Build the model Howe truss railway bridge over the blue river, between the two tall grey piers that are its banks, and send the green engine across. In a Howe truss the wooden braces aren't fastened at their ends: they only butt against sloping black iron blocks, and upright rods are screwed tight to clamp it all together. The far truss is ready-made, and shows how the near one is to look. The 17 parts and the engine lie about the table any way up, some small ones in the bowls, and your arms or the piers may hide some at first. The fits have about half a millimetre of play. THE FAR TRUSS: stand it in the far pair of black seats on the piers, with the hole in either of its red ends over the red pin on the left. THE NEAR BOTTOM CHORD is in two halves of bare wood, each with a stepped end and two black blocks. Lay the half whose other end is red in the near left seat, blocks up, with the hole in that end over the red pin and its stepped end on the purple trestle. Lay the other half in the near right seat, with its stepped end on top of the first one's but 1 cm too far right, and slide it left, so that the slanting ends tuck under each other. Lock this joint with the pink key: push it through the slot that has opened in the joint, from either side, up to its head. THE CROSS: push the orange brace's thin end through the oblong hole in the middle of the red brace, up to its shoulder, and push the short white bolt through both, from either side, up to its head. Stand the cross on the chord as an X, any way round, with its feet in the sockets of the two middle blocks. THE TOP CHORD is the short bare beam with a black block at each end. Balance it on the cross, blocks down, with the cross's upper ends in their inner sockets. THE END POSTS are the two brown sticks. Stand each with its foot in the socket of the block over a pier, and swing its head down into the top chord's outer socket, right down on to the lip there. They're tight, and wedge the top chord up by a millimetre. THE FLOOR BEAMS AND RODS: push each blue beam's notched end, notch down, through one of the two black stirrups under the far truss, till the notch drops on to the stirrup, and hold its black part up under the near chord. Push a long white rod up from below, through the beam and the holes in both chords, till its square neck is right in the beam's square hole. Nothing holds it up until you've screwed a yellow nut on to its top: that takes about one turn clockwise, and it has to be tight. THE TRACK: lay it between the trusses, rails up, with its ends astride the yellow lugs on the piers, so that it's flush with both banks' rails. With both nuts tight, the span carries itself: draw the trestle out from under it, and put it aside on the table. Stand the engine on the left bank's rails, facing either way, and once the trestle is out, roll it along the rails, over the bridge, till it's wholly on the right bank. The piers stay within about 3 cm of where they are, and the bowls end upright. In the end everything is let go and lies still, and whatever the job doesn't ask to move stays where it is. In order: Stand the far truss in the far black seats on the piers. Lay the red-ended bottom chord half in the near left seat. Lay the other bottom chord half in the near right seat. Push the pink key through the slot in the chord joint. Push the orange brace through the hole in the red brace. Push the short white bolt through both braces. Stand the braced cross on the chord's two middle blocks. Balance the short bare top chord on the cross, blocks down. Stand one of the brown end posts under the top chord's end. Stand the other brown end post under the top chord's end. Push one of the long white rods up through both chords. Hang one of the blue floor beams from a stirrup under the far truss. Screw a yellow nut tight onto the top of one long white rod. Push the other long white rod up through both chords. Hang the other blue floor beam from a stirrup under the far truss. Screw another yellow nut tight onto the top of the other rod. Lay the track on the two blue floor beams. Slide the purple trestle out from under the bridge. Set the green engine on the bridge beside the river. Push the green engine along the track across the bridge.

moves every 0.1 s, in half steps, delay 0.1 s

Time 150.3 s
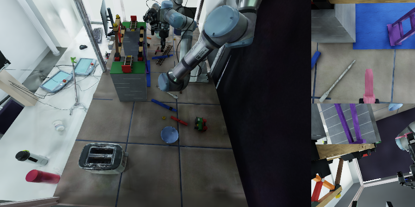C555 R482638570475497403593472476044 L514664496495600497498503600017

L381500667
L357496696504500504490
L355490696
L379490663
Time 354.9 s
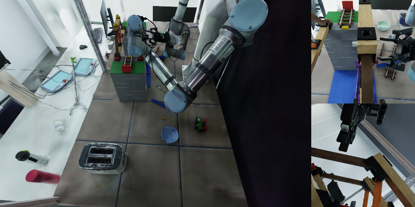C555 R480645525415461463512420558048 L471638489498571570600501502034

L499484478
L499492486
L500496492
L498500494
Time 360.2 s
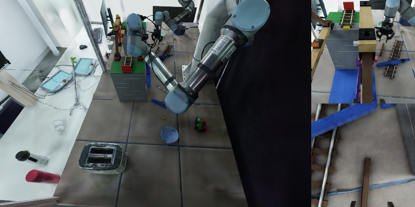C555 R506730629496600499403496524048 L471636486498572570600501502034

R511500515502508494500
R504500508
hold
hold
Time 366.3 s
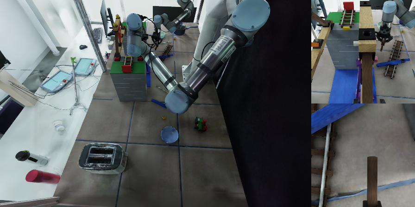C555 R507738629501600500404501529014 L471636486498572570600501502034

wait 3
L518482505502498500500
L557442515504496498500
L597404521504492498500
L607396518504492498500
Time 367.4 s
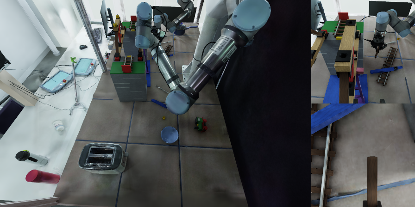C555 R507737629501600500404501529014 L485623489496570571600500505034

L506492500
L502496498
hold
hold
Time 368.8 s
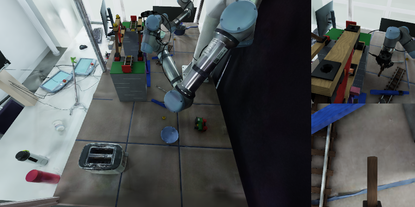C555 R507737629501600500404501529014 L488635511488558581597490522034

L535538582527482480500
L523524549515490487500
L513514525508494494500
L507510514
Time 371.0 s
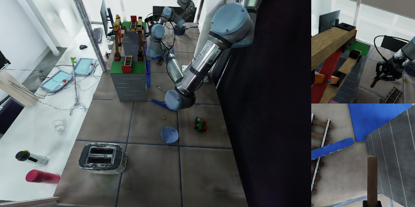C555 R499706612460591499410460519014 L493641524484548586593478529034

R493248442486496567490
R496296458489498553490
R502294468487500551490
R505306480487502547490
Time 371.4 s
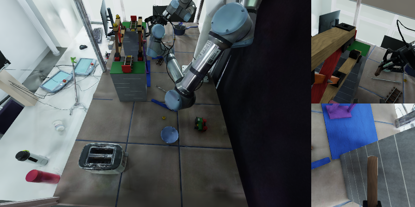C555 R498679605438578494423440519014 L493641524484548586593478529034

R507320486486502543490
R508354492488502535490
R508400498491502523490
R506440500495500514490
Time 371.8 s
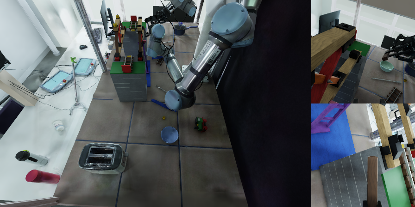C555 R499658603425566491434428523014 L493641524484548586593478529034

R504468500496500506490
R502484500
R500490500
R500494500
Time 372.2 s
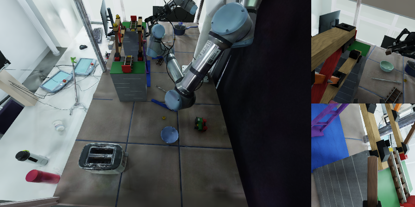C555 R499653603423562490437426525014 L493641524484548586593478529034

R500496500
hold
hold
hold
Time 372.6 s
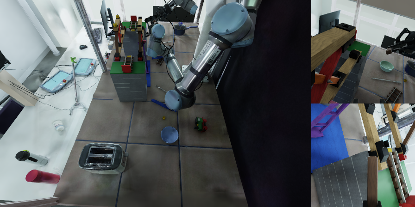C555 R499652603422562489437426525014 L493641524484548586593478529034

R492500494500500504490
R469496476497502512490
R437492451489504527490
R406486421482506541490
R382476396475510553490
R369466381465514562490
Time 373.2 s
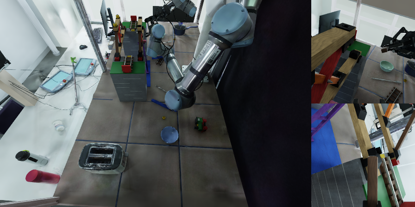C555 R491650597415552488447420530014 L493641524484548586593478529034

R371458375460520568490
R383454380456524569490
R404454391454526567490
R427458410455526559490
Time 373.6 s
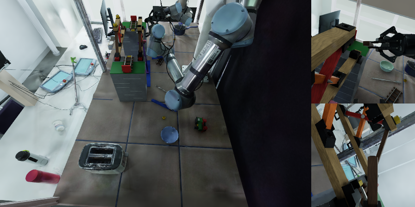C555 R477646584404527488470415544014 L493641524484548586593478529034

R448466431461524548490
R467478452470520536490
R482488471479514523490
R491496482489508513490
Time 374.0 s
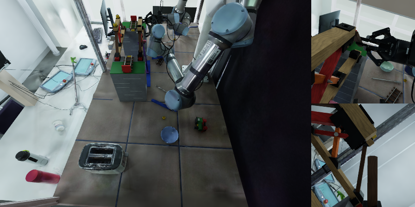C555 R469641574400503496495421561014 L493641524484548586593478529034

R497500490494504506490
R500502494
R500502496
R500504498
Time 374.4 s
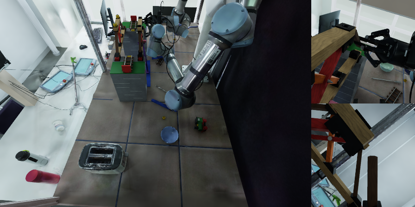C555 R468640573400500498499422563014 L493641524484548586593478529034

R500502498
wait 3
R500506494
R501512490
R501514488
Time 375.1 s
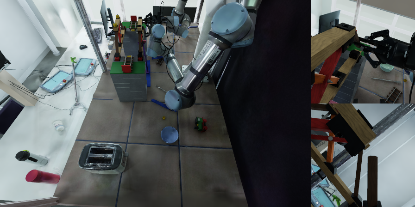C555 R468641572400500498499422563014 L493641524484548586593478529034

R501512482500498498490
R499510482
R499506482
R499504480
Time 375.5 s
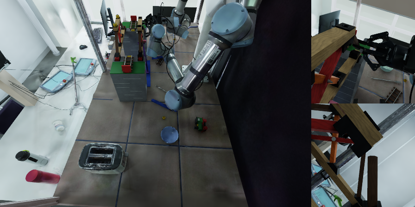C555 R469643570400501497498422563014 L493641524484548586593478529034

R499502480
R501502482
R501500484
R501500486
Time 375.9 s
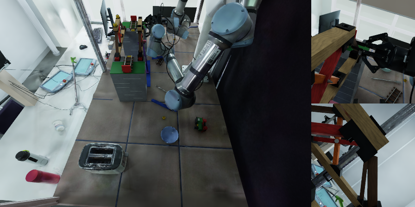C555 R469643568400501497497422563014 L493641524484548586593478529034

R499500488498500500490
R499502488
R499502490
R500502492494500500490
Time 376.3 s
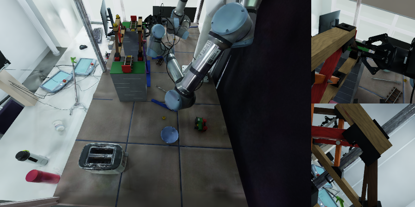C555 R469643567400501497497422563014 L493641524484548586593478529034

R500502492494500500490
R500502494494500500490
R500502496494500500490
R500502496494500500490
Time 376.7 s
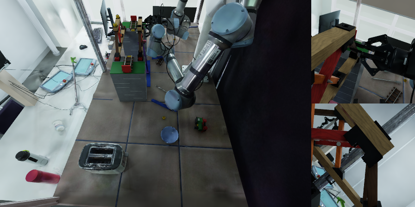C555 R469643566400501497497424565014 L493641524484548586593478529034

R500502496494500500490
R500502496492500500490
R500504496492500500490
R500504496492500500490
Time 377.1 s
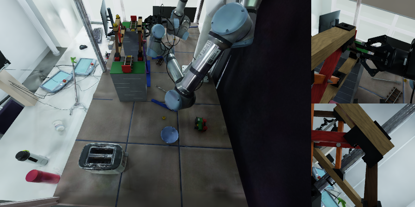C555 R469643565400501497497425566014 L493641524484548586593478529034

R500504496492500500490
R500506496494500500490
R500506496494500500490
R500506496494500500490
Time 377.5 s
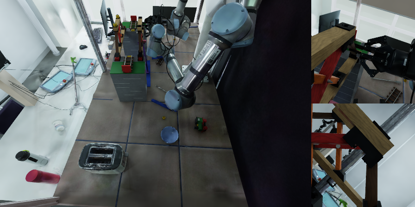C555 R468644565400501497497427569014 L493641524484548586593478529034

R500506496492500500490
R500506496492500498490
R500506496492500498490
R500506496494500498490
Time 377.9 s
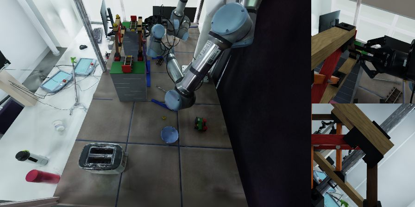C555 R468644564400501497497429571014 L493641524484548586593478529034

R500506498
R500504498
R500504498
R500504498
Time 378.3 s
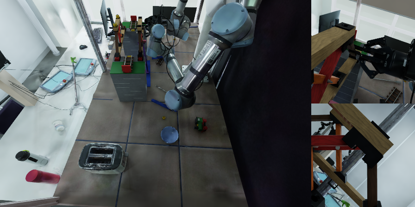C555 R468645564400501497497431572014 L493641524484548586593478529034

hold
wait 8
R500504498500500500514
R502504498500500500514
R502504498500500500514
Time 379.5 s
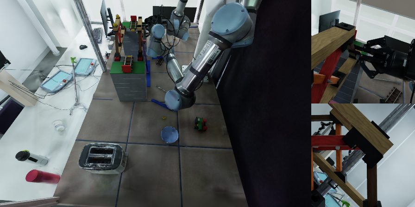C555 R468645564400501497497431572014 L493641524484548586593478529034

R502504498500500500514
R500504498500500500513
R500500502
hold
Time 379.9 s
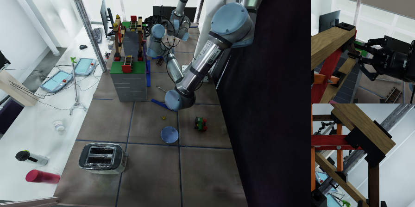C555 R469645564400501497497431572028 L493641524484548586593478529034

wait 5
R510500499
R520500501
R524500501
R530498500
R530496500
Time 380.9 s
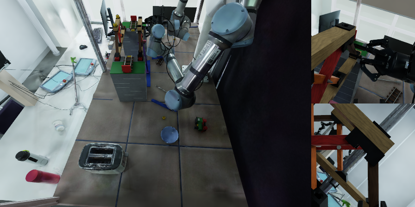C555 R471645564400501497497431572028 L493641524484548586593478529034

R530496500
R528496500
R526496501
R524496501
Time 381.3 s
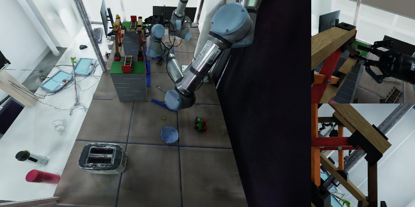C555 R474645564400501497497431572028 L493641524484548586593478529034

R520496501
R524490501
R530484500
R534480502
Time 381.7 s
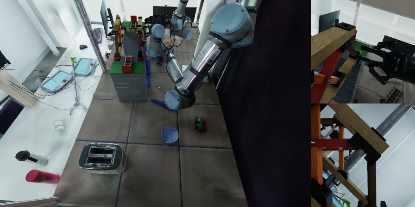C555 R477645564400501497497431572028 L493641524484548586593478529034

R532480502
R524484501
R516488501
R508492500
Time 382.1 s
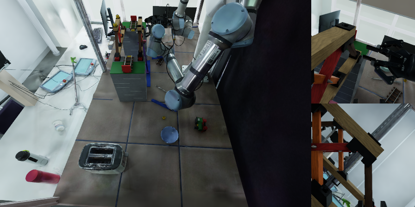C555 R480643564400501497497431572028 L493641524484548586593478529034

R504496500
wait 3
L504522494498498496500
L519578475489492487500
L543660444474480471500
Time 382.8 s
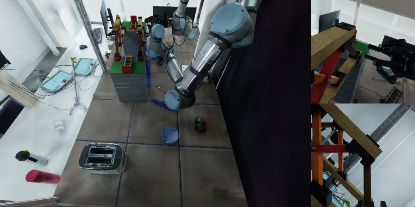C555 R481642564400501497497431572028 L493643524484548586593477530034

L582750397456468456500
L575720408460472460500
L615772362443466453500
L592704389454476466500
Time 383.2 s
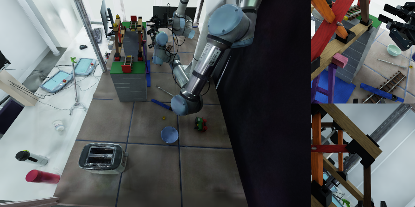C555 R481642564400501497497431572028 L501669514484564575584468544034

L635748334438472459500
L609688366450480471500
L653724303432476466500
L621666341447482475500
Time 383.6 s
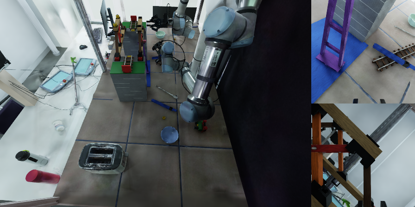C555 R481642564400501497497431572028 L515696497488581557573468560034

L660686281430482472500
L625634327445488479500
L650638277433488480500
L613596330447492485500
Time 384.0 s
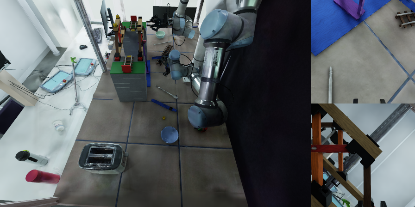C555 R481642564400501497497431572028 L530715476494593536566477571034

L627590297439494485500
L621572295439498487500
L602554318447500491500
L573534366462500494500
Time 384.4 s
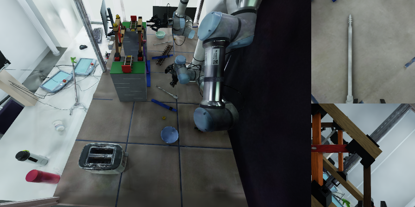C555 R481642564400501497497431572028 L547728450500600509563493577034

L543518415476500497500
L524508455488500499500
L511502479
L505500490
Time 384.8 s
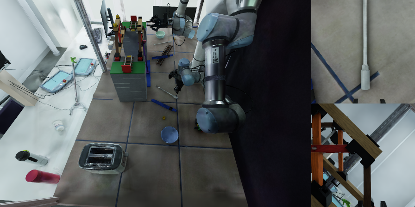C555 R481642564400501497497431572028 L552730440502600499563500577034

L502500496
hold
hold
hold
